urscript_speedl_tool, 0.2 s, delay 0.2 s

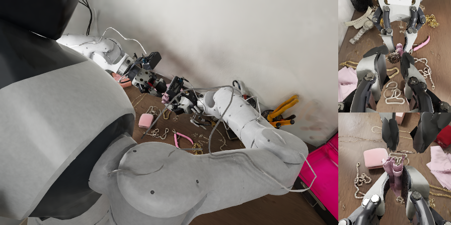R -5 735 586, -81 46 37, 39 -6 92, 17. L -29 694 608, 81 44 -38, -43 0 -90, 17. Camera 846, 0 80 59, 100 0 0

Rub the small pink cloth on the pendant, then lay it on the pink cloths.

speedl(in_tool([-0.017, -0.001, 0.027, 0.00, 0.00, 0.00]), a=5) # right
rq_move(250) # right
speedl(in_tool([0.000, 0.000, 0.000, 0.00, 0.00, 0.00]), a=5) # left
rq_move(250) # left
